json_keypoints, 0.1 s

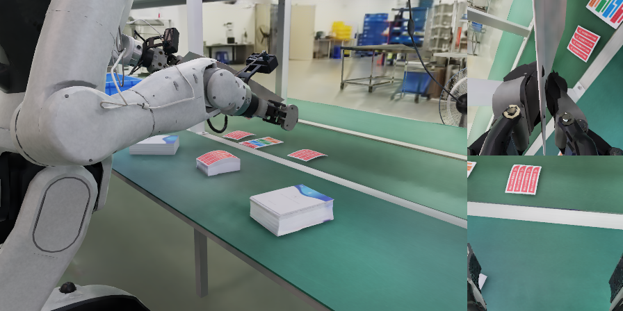R 404 -214 171, 92 12 -37, 12 -99 -1, 119. L 395 182 252, 93 -18 -33, -38 -46 -81, 2. Camera -267 -864 370, 60 73 -31, 77 -64 0
{"right": {"points": [293.9, -227.8, 216.0, 396.0, -144.5, 172.5, 412.9, -282.8, 170.5]}, "left": {"points": [283.5, 203.6, 291.9, 390.5, 177.3, 243.2, 398.7, 187.2, 260.6]}}

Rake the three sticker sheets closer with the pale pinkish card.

{"right": {"points": [316.7, -217.9, 212.3, 417.9, -137.3, 165.0, 433.1, -271.9, 162.1]}, "left": {"points": [260.0, 234.2, 262.3, 367.2, 201.6, 218.0, 374.6, 209.1, 235.0]}}
